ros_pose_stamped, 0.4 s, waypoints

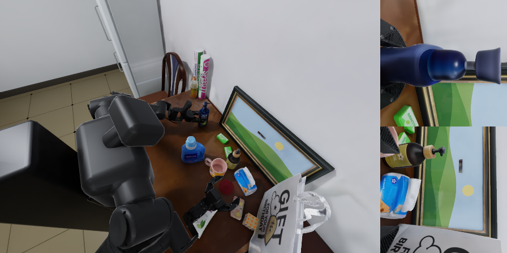R 373 -232 190, 95 12 -28, 12 -99 -1, 108. L 530 275 96, 89 -25 -38, -27 -96 0, 53. Camera 89 -313 949, 29 53 -80, 88 -47 0
right_pose: {position: {x: 0.3730, y: -0.2324, z: 0.1901}, orientation: {x: -0.798, y: -0.044, z: -0.599, w: 0.041}}
right_gripper: {position: 0.1079}
left_pose: {position: {x: 0.5296, y: 0.2749, z: 0.0956}, orientation: {x: 0.823, y: -0.114, z: 0.552, w: 0.076}}
left_gripper: {position: 0.0529}

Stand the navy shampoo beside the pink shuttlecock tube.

right_gripper: {position: 0.1080}
left_pose: {position: {x: 0.5308, y: 0.2749, z: 0.1323}, orientation: {x: 0.818, y: -0.115, z: 0.558, w: 0.077}}
left_gripper: {position: 0.0123}
